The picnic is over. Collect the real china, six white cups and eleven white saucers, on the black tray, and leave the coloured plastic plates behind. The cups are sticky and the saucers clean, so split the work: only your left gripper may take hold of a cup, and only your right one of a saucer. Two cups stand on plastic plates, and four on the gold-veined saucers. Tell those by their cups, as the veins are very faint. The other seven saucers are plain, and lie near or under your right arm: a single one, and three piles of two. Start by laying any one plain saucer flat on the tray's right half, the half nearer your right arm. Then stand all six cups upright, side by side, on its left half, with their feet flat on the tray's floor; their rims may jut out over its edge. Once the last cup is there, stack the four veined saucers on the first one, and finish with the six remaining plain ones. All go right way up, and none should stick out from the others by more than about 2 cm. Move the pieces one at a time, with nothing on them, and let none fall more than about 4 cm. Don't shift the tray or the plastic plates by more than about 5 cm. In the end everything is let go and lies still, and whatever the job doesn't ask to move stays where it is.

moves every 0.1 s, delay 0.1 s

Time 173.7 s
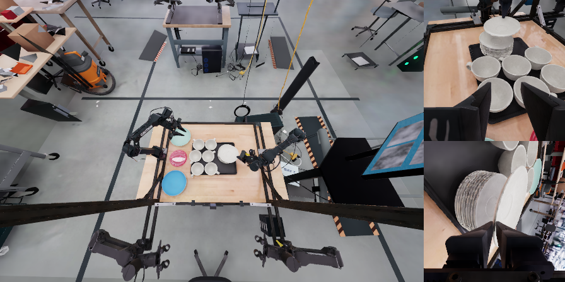C566 R551733320427554541452416526004 L450706356585545472469499405032

R500500507500505503497
R500500503
hold
hold
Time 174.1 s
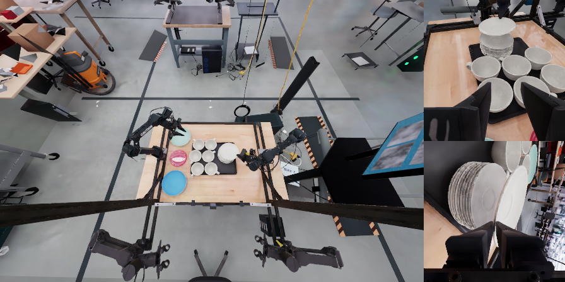C566 R551733321427552544456415528004 L450706356585545472469499405032

hold
R498507501502500499497
R497515503503500498497
R496518503503500497497
R495517503502500497497
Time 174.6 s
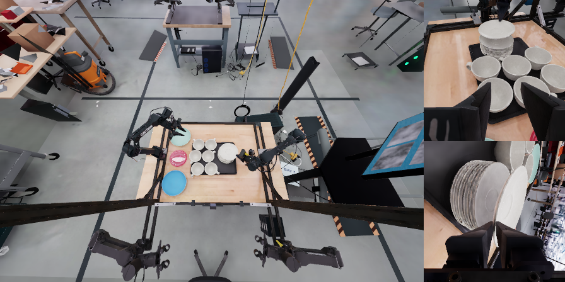C566 R550738322428553546454415525004 L450706356585545472469499405032

R496515502
R497514502
R498510501
R499507501
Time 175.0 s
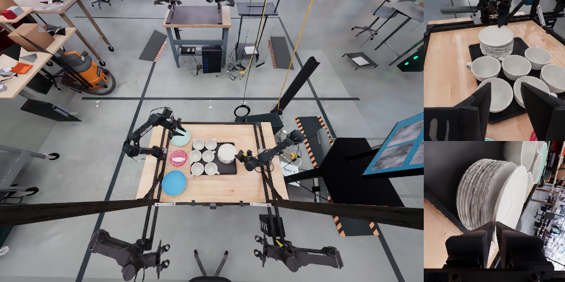C566 R549743323429553546452416525004 L450706356585545472469499405032

R499503501496500493514
R499500501492500486507
R499498501490500483509
R500499502491499482500
